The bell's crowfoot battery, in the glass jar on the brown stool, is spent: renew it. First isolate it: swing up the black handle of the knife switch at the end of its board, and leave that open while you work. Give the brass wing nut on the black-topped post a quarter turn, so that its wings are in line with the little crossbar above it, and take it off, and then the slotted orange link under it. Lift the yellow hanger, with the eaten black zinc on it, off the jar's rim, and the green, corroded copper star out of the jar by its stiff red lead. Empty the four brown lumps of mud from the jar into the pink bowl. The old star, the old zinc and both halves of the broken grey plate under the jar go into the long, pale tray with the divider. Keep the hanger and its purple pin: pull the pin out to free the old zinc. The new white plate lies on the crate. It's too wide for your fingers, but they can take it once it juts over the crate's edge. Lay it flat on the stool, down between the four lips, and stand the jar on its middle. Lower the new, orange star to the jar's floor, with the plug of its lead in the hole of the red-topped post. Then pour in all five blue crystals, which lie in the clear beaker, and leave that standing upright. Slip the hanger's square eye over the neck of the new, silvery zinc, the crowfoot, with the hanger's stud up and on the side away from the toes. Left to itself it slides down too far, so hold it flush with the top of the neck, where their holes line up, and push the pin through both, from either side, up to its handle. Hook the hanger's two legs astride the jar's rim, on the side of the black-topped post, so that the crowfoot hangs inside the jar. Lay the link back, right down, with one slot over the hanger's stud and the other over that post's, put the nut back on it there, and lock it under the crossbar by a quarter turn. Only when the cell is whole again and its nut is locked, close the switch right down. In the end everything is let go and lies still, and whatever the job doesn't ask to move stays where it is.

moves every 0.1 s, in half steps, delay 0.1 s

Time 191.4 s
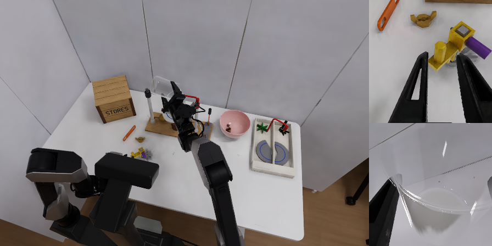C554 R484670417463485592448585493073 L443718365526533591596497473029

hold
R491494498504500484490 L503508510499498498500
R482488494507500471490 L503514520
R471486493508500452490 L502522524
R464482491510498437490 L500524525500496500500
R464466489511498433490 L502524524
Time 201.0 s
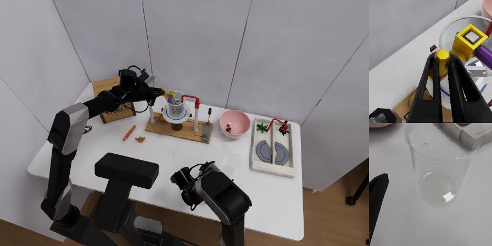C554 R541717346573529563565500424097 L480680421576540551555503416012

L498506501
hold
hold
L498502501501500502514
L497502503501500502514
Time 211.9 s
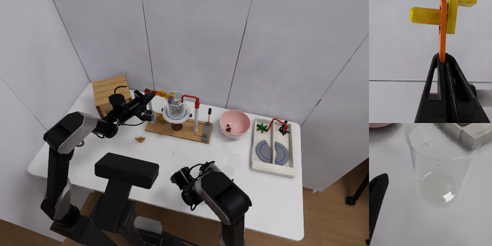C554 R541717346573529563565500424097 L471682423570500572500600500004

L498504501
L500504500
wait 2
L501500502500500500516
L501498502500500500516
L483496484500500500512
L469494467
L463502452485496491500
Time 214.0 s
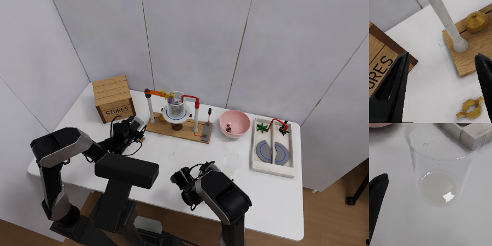C554 R541717346573529563565500424097 L451709401526532591583540462063

L496572485476458463500
L495574483484456463500
L493570481494454462500
L497558480499464471500
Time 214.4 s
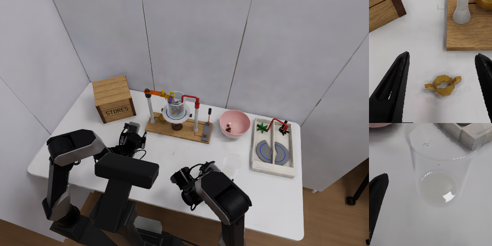C554 R541717346573529563565500424097 L448724398505538592599509491063

L499542482501476481500
L504518491501488489500
L505502497
L506496500
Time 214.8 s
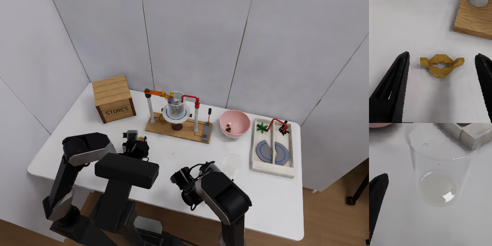C554 R541717346573529563565500424097 L447730396497538592600501502063

L504496499
L504496499
L504496499
L504498499
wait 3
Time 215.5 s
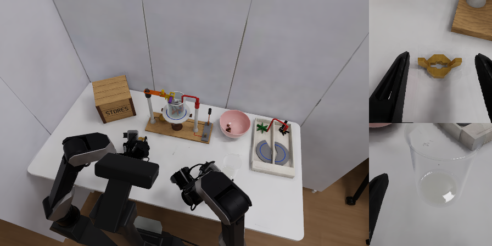C554 R541717346573529563565500424097 L448729396498538592600500502063

hold
L498508507
L496520516
L494528518
L492534517499496502500
L493534514
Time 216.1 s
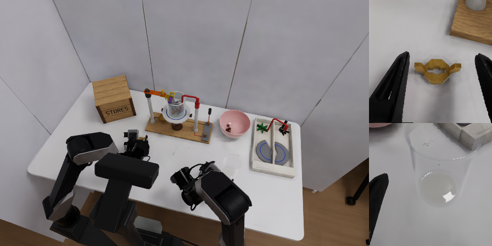C554 R541717346573529563565500424097 L448732398498537593600498503063

L496532516
L497520511
L497510505
L501502502499500502460
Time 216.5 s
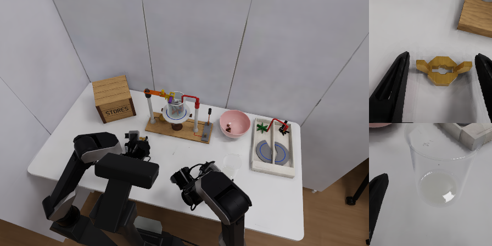C554 R541717346573529563565500424097 L447736400496537593600499504063

L498502501499500502460
L498502501500500500460
L498502501500500500460
L498500501498500501460
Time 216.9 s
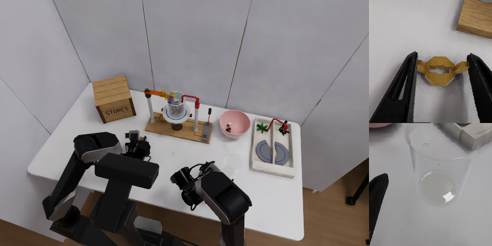C554 R541717346573529563565500424097 L448736400496537593600499504048

L498502501499500502460
hold
hold
hold
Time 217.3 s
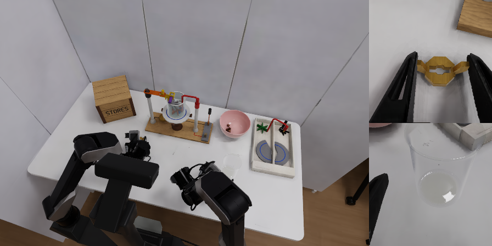C554 R541717346573529563565500424097 L448736400496538593600500504048

hold
L502476499
L503452497501502498490
L505426505
L507410511503504495490
L511398518503506497490
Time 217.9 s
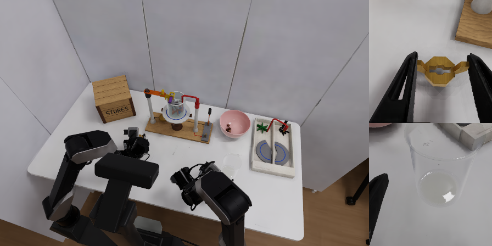C554 R541717346573529563565500424097 L447729400497539592600501503048

L514388523503508497490
L515382527503508495490
L513380527504508493490
L513380527505510495490
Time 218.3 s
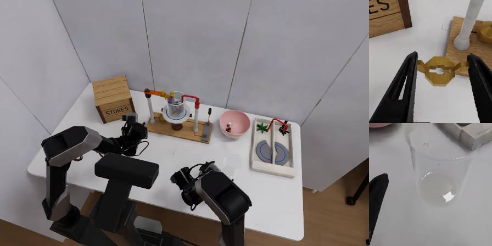C554 R541717346573529563565500424097 L450706405503539592600501496048

L513382526503510495490
L513382526503508495490
L513380526505508495490
L518386530503510497490
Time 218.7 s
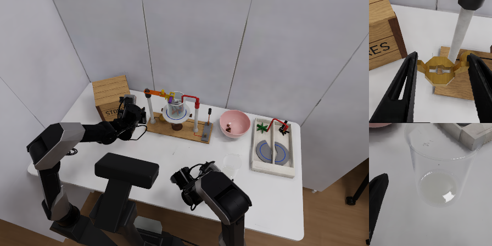C554 R541717346573529563565500424097 L452688409509539592599501490048

L519390534503510497490
L532424558503510495490
L541460578501512498490
L541502570500510500490
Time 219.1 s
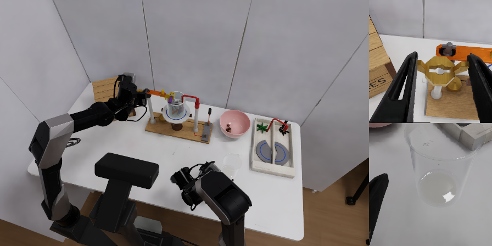C554 R541717346573529563565500424097 L459669420519537591598499480048

L538518552500506500490
L520512528
L502498514
L493492506
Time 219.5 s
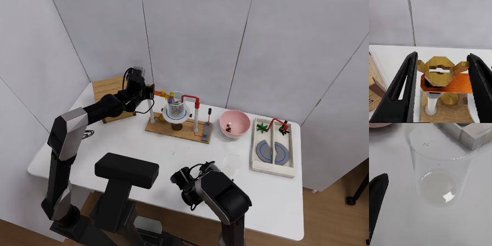C554 R541717346573529563565500424097 L463673427521538590597501477048

L496490501
L501492498
L502492499
L502494499
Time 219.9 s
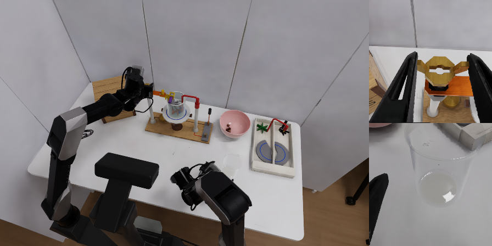C554 R541717346573529563565500424097 L462673427521538590597500478048

L502496499
L502496499
L501496498
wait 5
L500502494
L502506485
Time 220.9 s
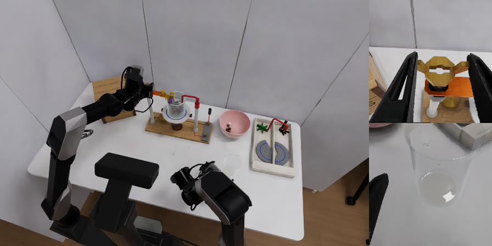C554 R541717346573529563565500424097 L462672427521537590597500477048

L503504487
L504502493
hold
hold
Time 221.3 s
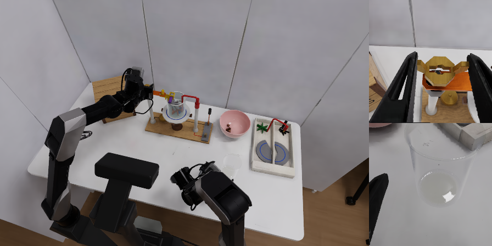C554 R541717346573529563565500424097 L463672425521537590597500477048

L497504503
L493506506
L495510505
L495512503
L498514501
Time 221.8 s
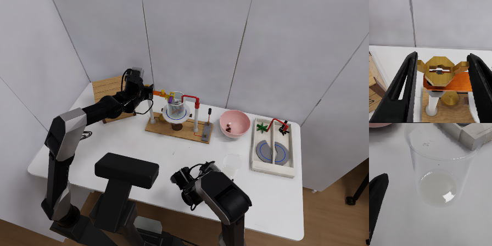C554 R541717346573529563565500424097 L462674426521537591597500477048

L498516501
L498516501
L498516501
L498514501
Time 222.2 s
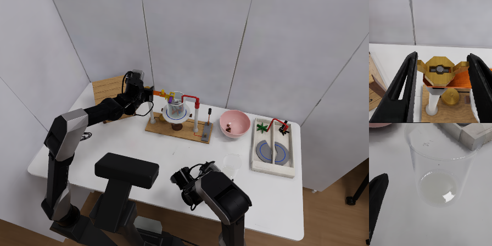C554 R541717346573529563565500424097 L462677426521537590597500477048

L498514501
L498508501
L498504501
L498504501
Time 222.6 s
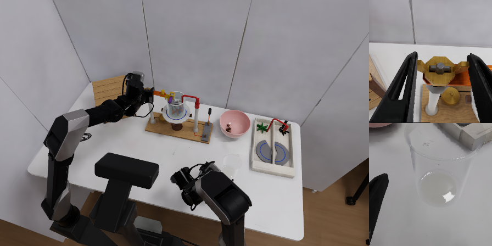C554 R541717346573529563565500424097 L462678426521536591597500477048

L498504501
L498504501
L498504501
L498504501
L499504502
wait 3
L500500500500506500490
L500500500500512500490
L499502498500524500490
L501502498500532500490
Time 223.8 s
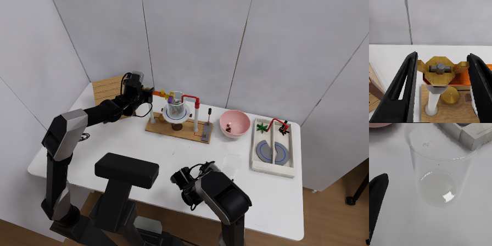C554 R541717346573529563565500424097 L463678426530537588595499468048

L499504498500532500490
L499502498500532500490
L499500498500532500490
L499500498500532500490
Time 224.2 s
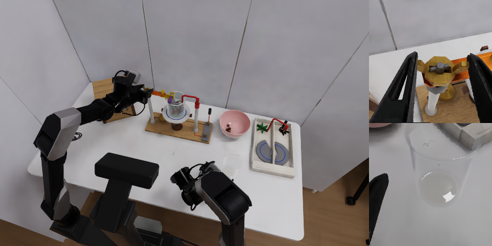C554 R541717346573529563565500424097 L463678426549536580586499448048

L500502500500532500490
L501504502500534500490
L500502500500534500490
L501504498498532501490
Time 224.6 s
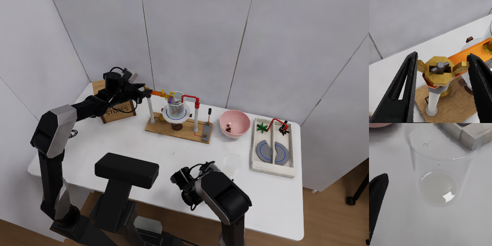C554 R541717346573529563565500424097 L463678425567536565570500429048

L501504498498532501490
L501502498498534501490
L501502498498528501490
L501504498498520501490
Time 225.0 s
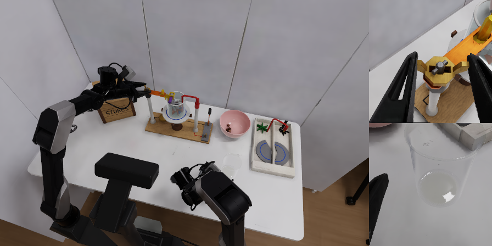C554 R541717346573529563565500424097 L463678425580536548552500414048

L502502499498510501490
hold
L503502497
L503504497
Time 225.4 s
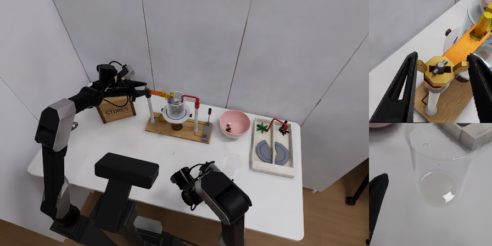C554 R541717346573529563565500424097 L463678425583536543547499411048

L503502497
L503502497
hold
hold
R500478500 L503504497500502500514
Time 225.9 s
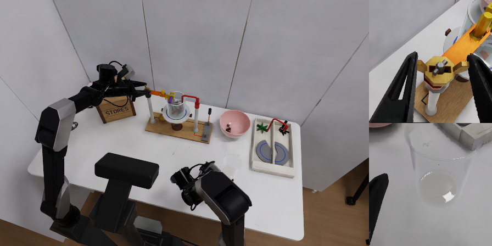C554 R541717346573529563565500424097 L463678425583536543546499411048

R500454500 L505506495500502500514
R496418509503498503500 L487490491500500500511
R496394518503494505500 L468468490
R489410553502476508500 L458458497
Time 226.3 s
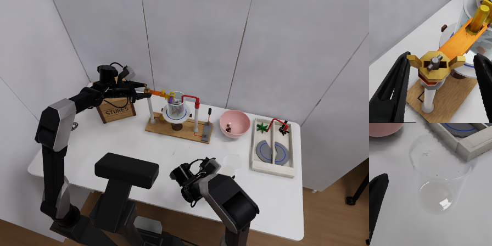C554 R540705348571529564567496426097 L462679423583538540544497410060

R484434583502460508500 L456460507508496498500
R488464596504456509460 L461476516506496498460
R491486601502454508460 L464486520502498499460
R493498605499454504460 L477492516502498501460
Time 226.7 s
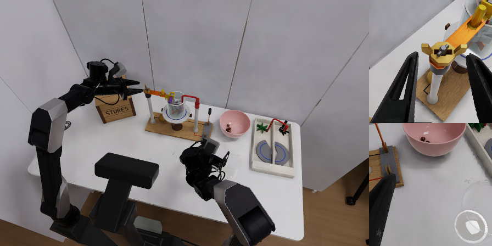C554 R534696364547533582587499451074 L456674423583537541545499411037

R494500609497456503467 L488494511502498501472
R493500614494456502480 L497496505502498499487
R493502616494454502492 L499494504
R502508593494466502500 L499494504
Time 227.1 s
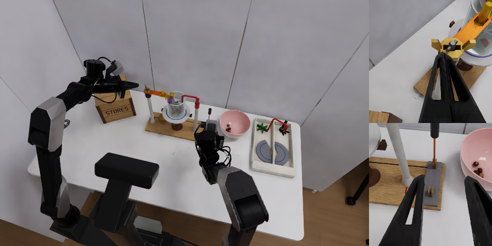C554 R527694388506535593600500493032 L454673425583537541545499411000

R508512570494478500500 L499496502
R508514537496488499500 L499496502
R508510516
R507506504
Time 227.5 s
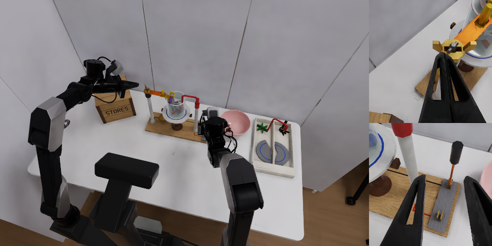C554 R527695397497537593600500503032 L454673425583537542545500411000

R504504501
R504502501
R504502501
R502502501
hold
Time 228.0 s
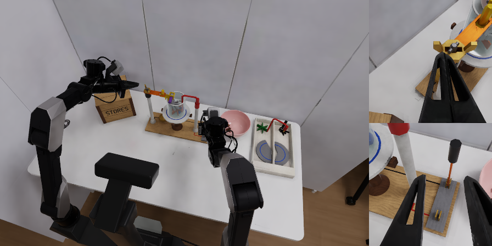C554 R528695397497537593600500503032 L454673425583537542545500411000

hold
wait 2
R503502520 L509510502
R506502540 L515520502
R509508551498502501500 L519522503
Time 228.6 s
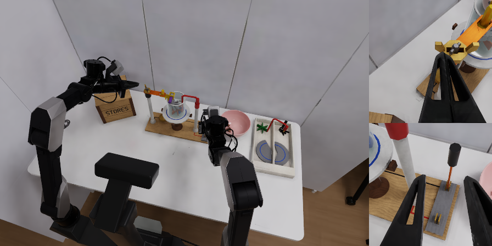C554 R528695400497537593600500504032 L454674426583536543546501411000

R507514552 L520526505
R507514552 L519520508
R507514552 L519516509
R507512533 L520508511
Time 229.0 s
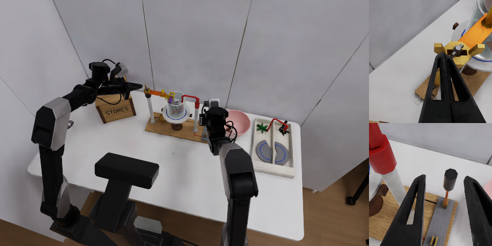C554 R530695410497537593600501503032 L457678427583537543546500411000

R503512512 L520500513
R501508502 L521498509
L524500506
L517502502
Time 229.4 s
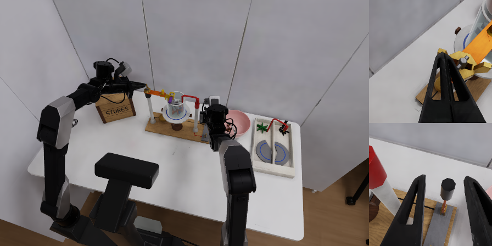C554 R530697412497538593600501503032 L461678429583536543546500411000

L508500500
L486486495
L469472494
L462458489
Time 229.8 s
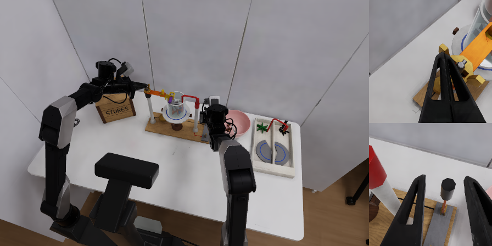C554 R530697412497538593600501503032 L460678428583538541545498411000

L462446487
L479462491
L493482498
L499496498
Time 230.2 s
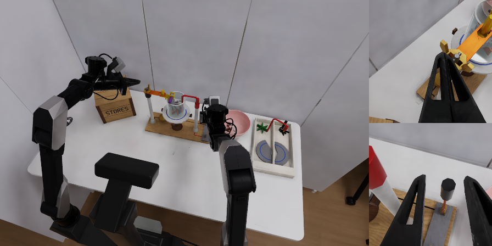C554 R530697412497538593600501503032 L455670427583537543546499411000

hold
hold
R503502512500502500475 L485502483500494500540
R507504525500502500475 L469504469500488500540
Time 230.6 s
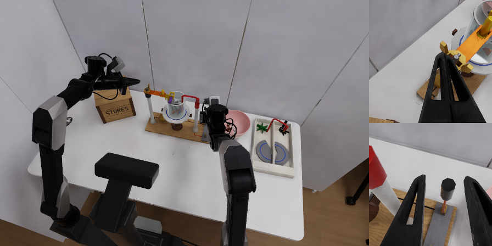C554 R530696412497538593600501503026 L455671427582537543546499411005

R509508533500502500487 L442500443499478502540
R511512532 L425496429499472502529
R510516530 L419494418501470502516
R508516529 L419496418501470502506
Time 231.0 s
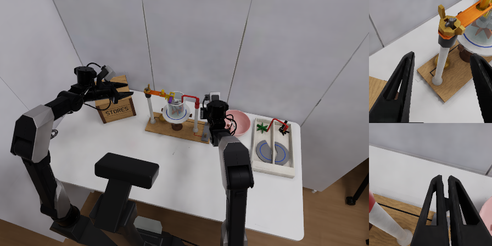C554 R531697418498537593600501502005 L444672416574539555560499420056

R504526514 L419500418498470501500
R498534501496500499500 L419500420498470501500
R493530475492506500500 L419500420499470502500
R489522457490512501500 L419500418499468502500
